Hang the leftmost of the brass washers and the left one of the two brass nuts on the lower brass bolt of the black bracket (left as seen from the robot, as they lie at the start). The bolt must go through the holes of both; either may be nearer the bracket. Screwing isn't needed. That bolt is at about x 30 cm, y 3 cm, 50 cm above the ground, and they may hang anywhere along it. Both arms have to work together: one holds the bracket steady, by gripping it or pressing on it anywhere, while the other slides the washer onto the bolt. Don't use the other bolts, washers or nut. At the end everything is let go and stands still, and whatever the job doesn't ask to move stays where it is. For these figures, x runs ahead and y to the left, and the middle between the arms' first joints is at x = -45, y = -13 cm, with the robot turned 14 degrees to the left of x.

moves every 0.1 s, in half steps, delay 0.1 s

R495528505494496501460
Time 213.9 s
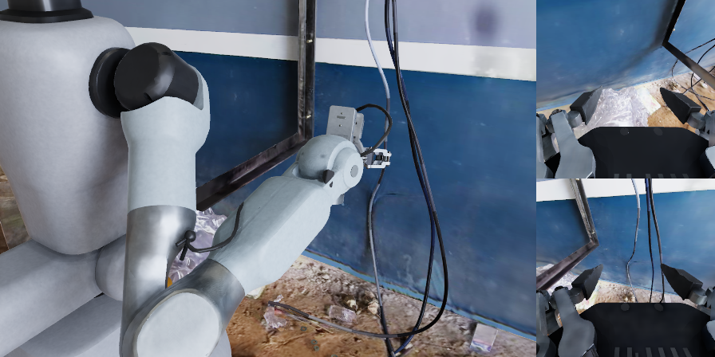C526 R551597488533528590594500466092e471605354 L413596582563556554564502423093e291553490

R490556509488494501460
R488574509484492502460e535458467
R486576510484492502474e545452465
R488580509482492502486
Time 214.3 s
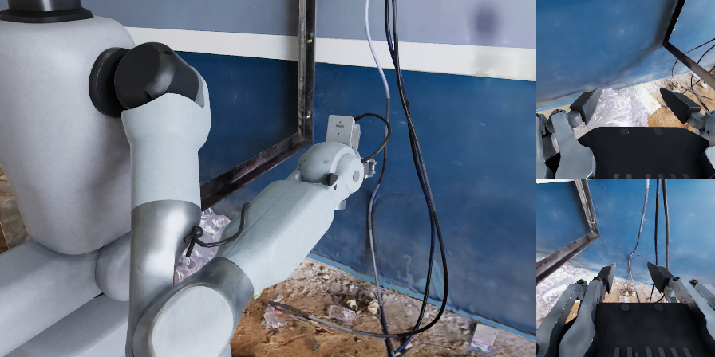C526 R549608491528537589596497471046e475601351 L413596582563556554564502423093e291553490

R491556506488494503493
R493552506490494502500
R490564509488492501500e548464486
R486576511484492502500e561460488
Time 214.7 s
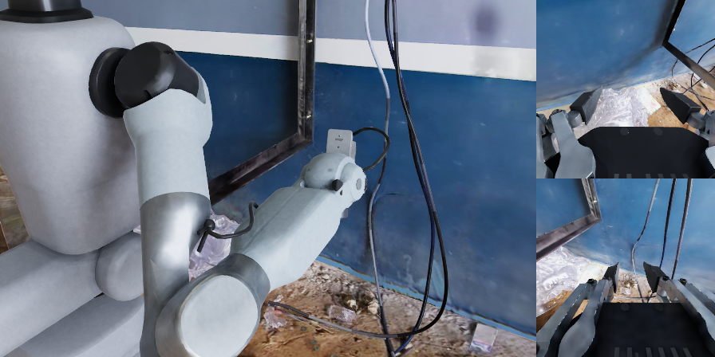C526 R547620493524544587597496475040e482597349 L413596582563556554564502423093e291553490

R491556504488494501500
R491552506488494503500
R490564509486494501500
R488576511484492502500e559476506
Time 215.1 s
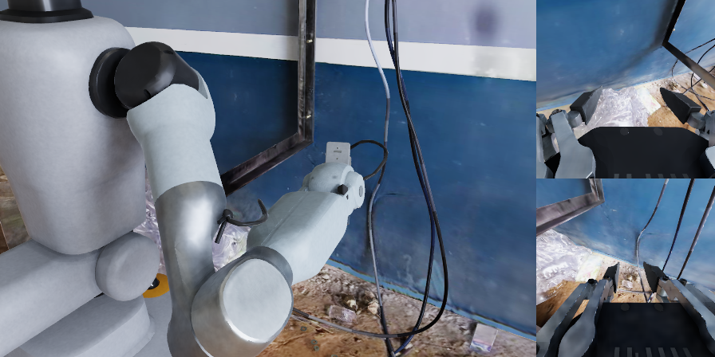C526 R545631494520551584598495480040e490592348 L413596582563556554564502423093e291553490

R491552506490494502500e552470502
R493550506490494500500
R489566507486492501500
R488576509482492502500
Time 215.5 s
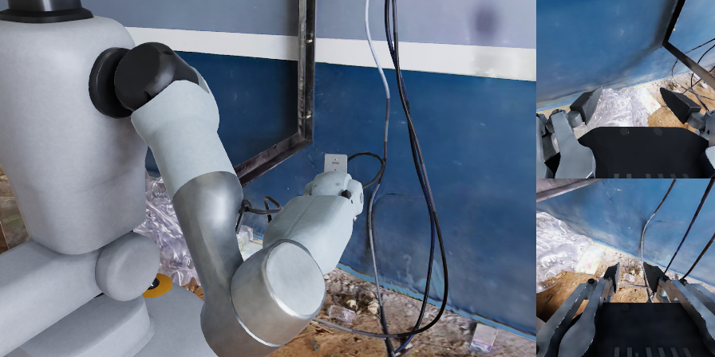C526 R542644496514559579599495486040e500589351 L413596582563556554564502423093e291553490

R495552505488496501500e545484516
R494550508490494500500e545482518
R492564508485492499500
R490576509484492502500
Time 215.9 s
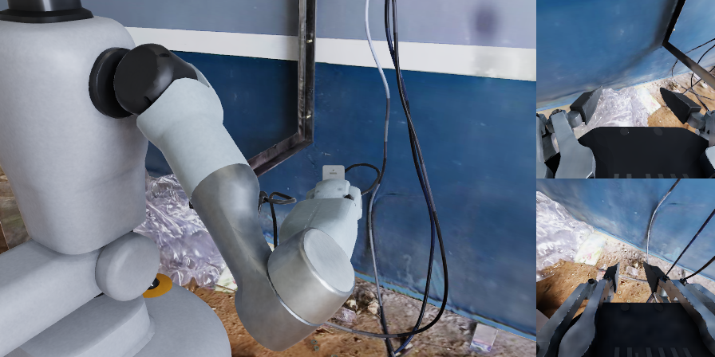C526 R540656498511567574599494491040e509588355 L413596582563556554564502423093e291553490

R493550506490494500500
R495550505490494500500e535496525
R492564508486494501500e539500536
R492576508484492502500
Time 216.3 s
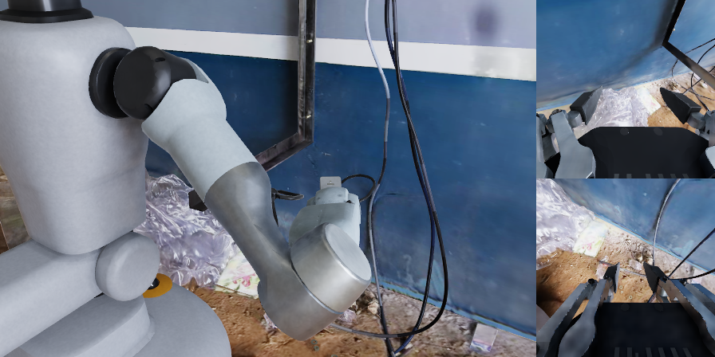C526 R538668500507573568600494496040e514590361 L413596582563556554564502423093e291553490

R493552504490494500500
R495550505490496500500
R490564509486494501500
R486574511484492502500e524522550
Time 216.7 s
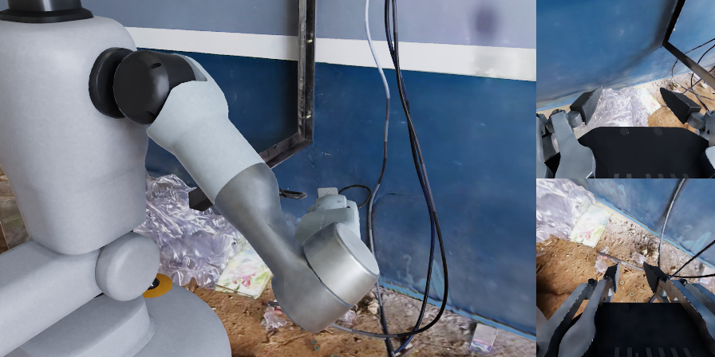C526 R537678501504578563600494501040e518592367 L413596582563556554564502423093e291553490

R494550508490496500500e525506535
R497550505488496501500
R493564506486492501500
R488574511484492502500
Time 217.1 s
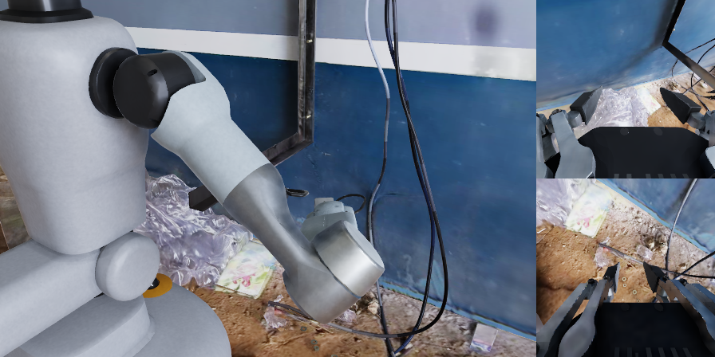C526 R534691503500584555600496507040e521597376 L413596582563556554564502423093e291553490

R493552504488496501500
R494550508490496500500e513510538
R494564508488494501500e516514550
R490574509484492502500
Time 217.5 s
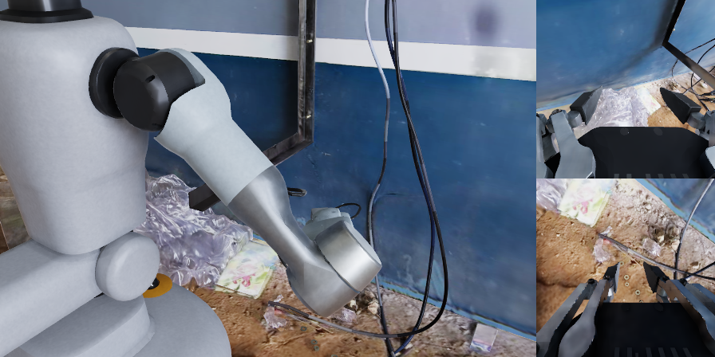C526 R533702505498588548599497511040e522601384 L413596582563556554564502423093e291553490

R493550506488494501500
R496550507490496500500
R493558506488494501500
R489560505486494501500
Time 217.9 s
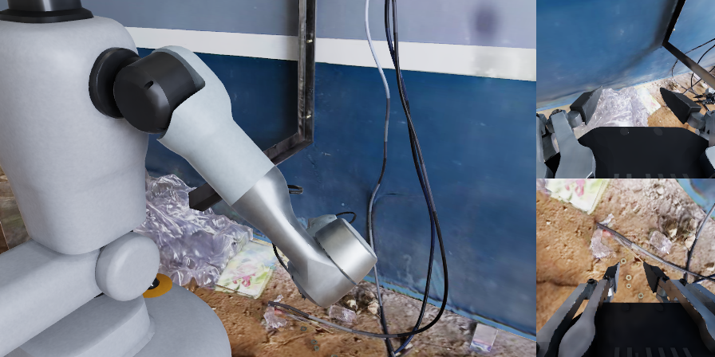C526 R531713506495591541599499516040e523605393 L413596582563556554564502423093e291553490

R495548503490496500500e509508545
R499532502494498501500e512498532
R502526500494496499500
R499524504494496499500
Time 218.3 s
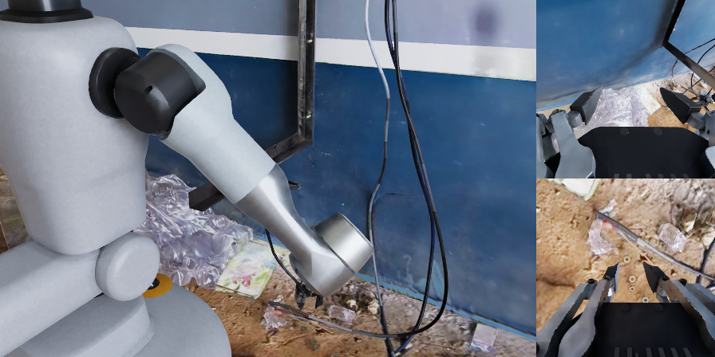C526 R529722507493594534598501519040e524607402 L413596582563556554564502423093e291553490

R495522505
R498520500496500501500
R500518500496498501500
R499516502
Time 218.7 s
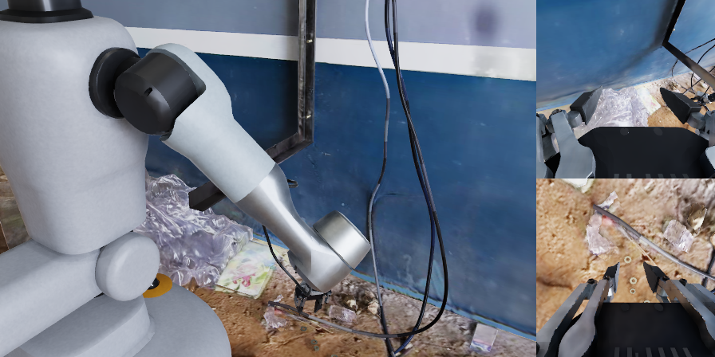C526 R529726508492595531598502520040e524608406 L413596582563556554564502423093e291553490

R499516502498498499500e509494520
R498516500496498499500e511492522
R502508501
hold
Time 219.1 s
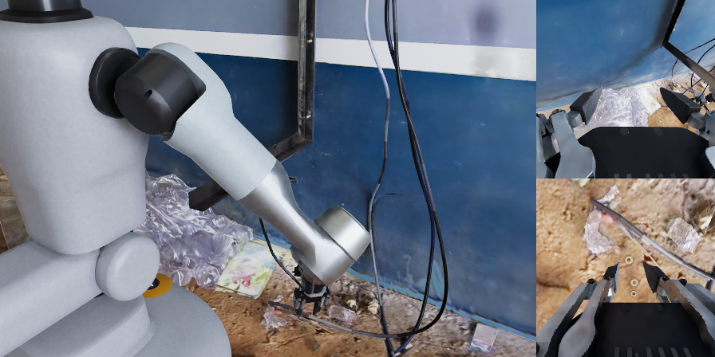C526 R529728508492595529598501521040e525608409 L413596582563556554564502423093e291553490

hold
hold
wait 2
R496516501500500500486
R493528504500500500486
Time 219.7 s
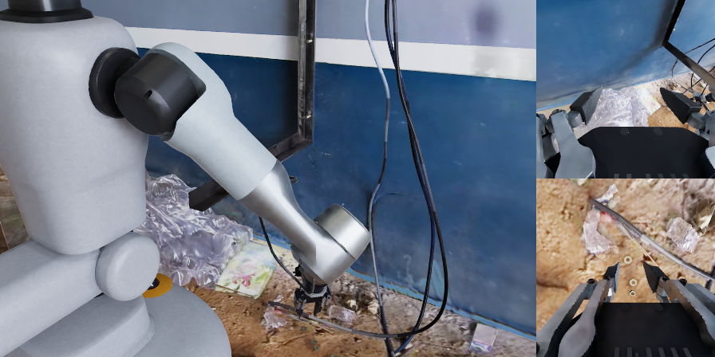C526 R528729509492595529598502521037e524608410 L413596582563556554564502423093e291553490

R494530501500500500489
R498524500
R501520498
R500518500
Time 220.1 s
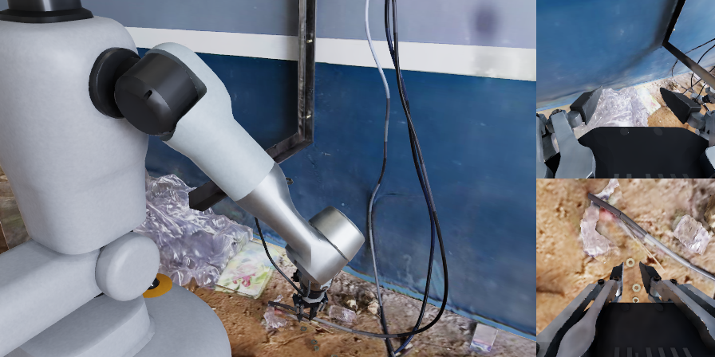C526 R527734509491595530598502521026e523610412 L413596582563556554564502423093e291553490

R500516500e503498514
R500516500e506496515
R502510500
R501508498
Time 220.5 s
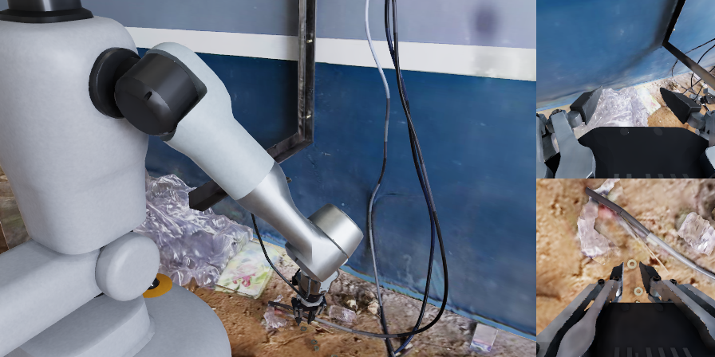C526 R526737509492595529598502521026e523610414 L413596582563556554564502423093e291553490

R502508500
R502506500
hold
hold
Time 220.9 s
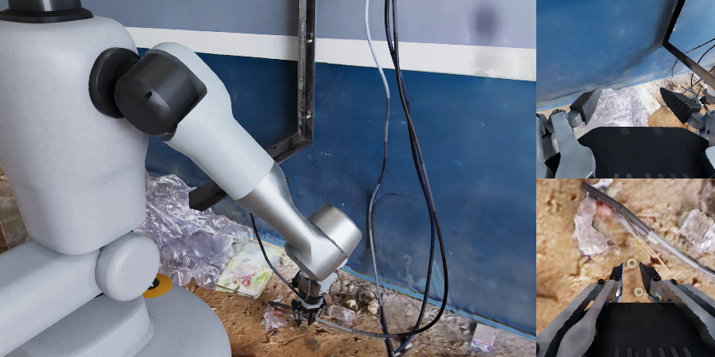C526 R526738509492595529598502521026e523610415 L413596582563556554564502423093e291553490

hold
R502504501
R504510499
R502510500
R501508498
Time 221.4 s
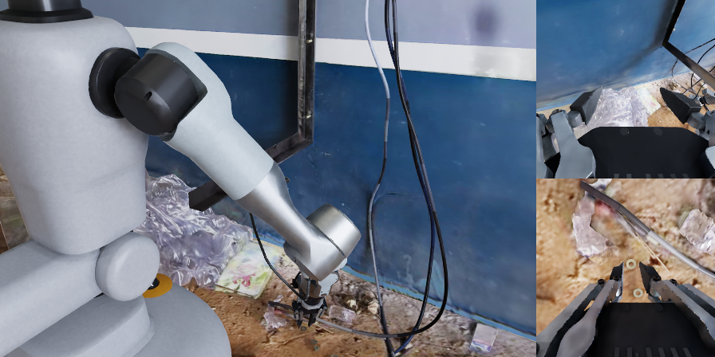C526 R527740509492595530598502521026e522611416 L413596582563556554564502423093e291553490

R500504500
R500504500
hold
Re507494504
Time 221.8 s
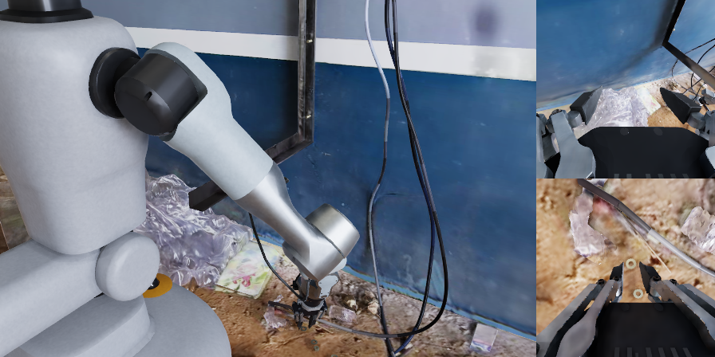C526 R527740509492595530598502521026e522611416 L413596582563556554564502423093e291553490

Re507494504
R501500496
R503500495
R503500495
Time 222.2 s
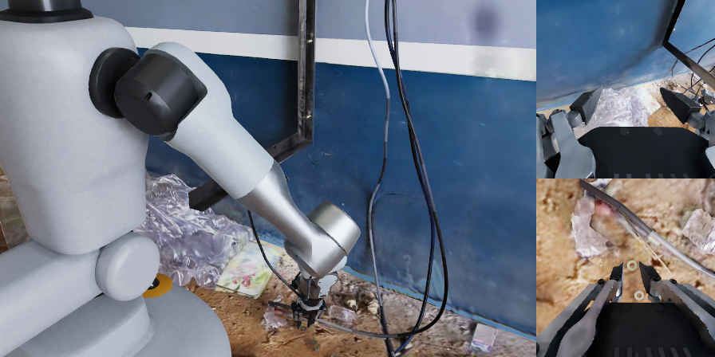C526 R526740510492595530598502522026e523610417 L413596582563556554564502423093e291553490

R501500496
R501500496
hold
hold
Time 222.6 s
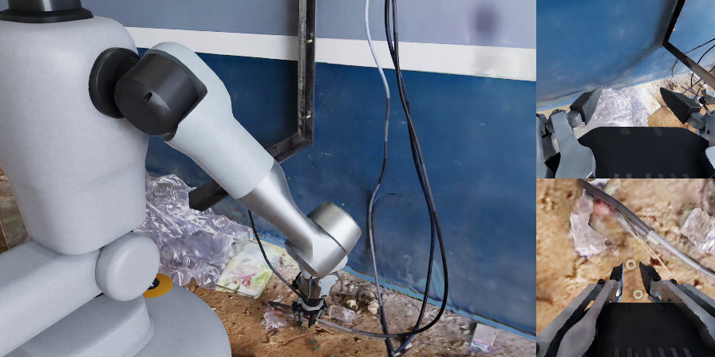C526 R527740509492595530598502521026e523610417 L413596582563556554564502423093e291553490

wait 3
R500502500
hold
R500502500500500500486
R500500500500500500486
R500500500500500500489
R500500502500500500495
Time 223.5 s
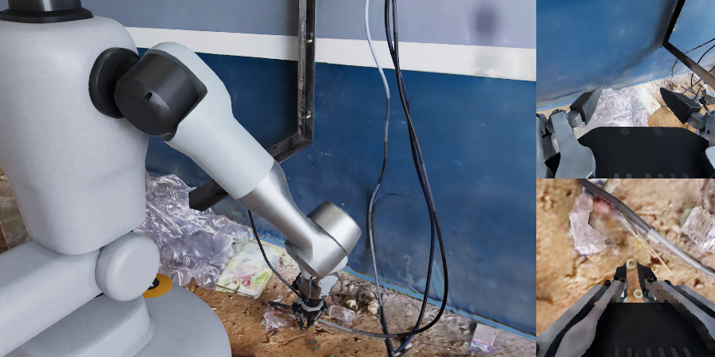C526 R527740509492595529598502521017e523610417 L413596582563556554564502423093e291553490

R500500502500500500495
R500500502500500500495
R500500500500500500506
hold
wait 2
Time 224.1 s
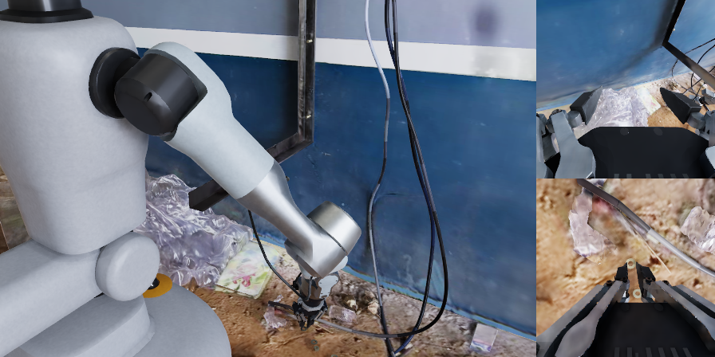C526 R527740509492595530598501521014e523610417 L413596582563556554564502423093e291553490

hold
hold
R498500500500500500514
R498500500500500500510
R498502500500500500507
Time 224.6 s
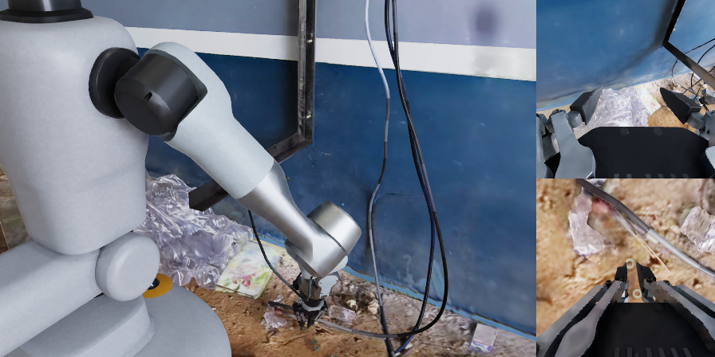C526 R527740509492595530598501521018e523610417 L413596582563556554564502423093e291553490

R496502499
R496502499
R496502499
R493500498
R493498498
R495502497
R498504499
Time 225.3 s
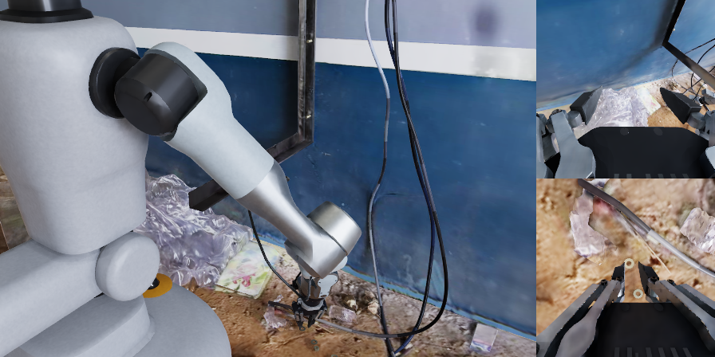C526 R527740509492595530598501521022e523610416 L413596582563556554564502423093e291553490

R500504498
R500506498
R500504498
R500504498e506496507
R500504498e506496507
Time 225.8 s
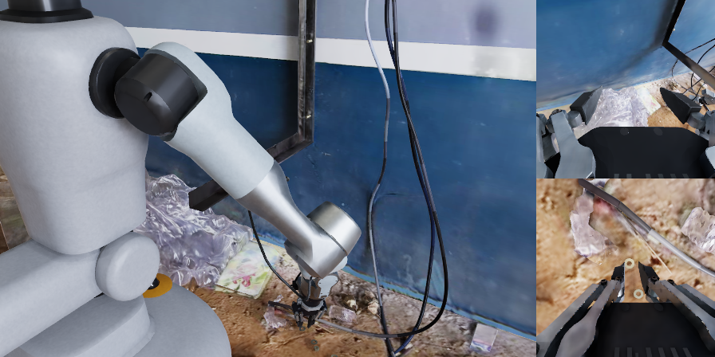C526 R527740509492595530598502521022e523610417 L413596582563556554564502423093e291553490

R500504498
R500504498
R500504498
R500504498
R500504498
R500504498
R500504498
R500504498
R500504498
R500504498
R499504496
R499502494
R499502494500500500489
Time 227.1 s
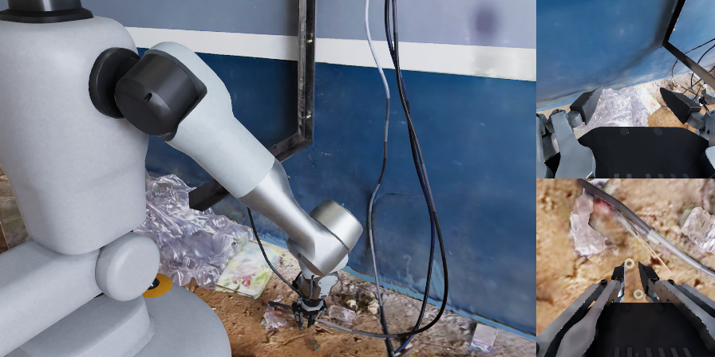C526 R527740509492595530598502521022e524609417 L413596582563556554564502423093e291553490

R499502496498500500489
R501502496498500500492
R503502497
R501502498
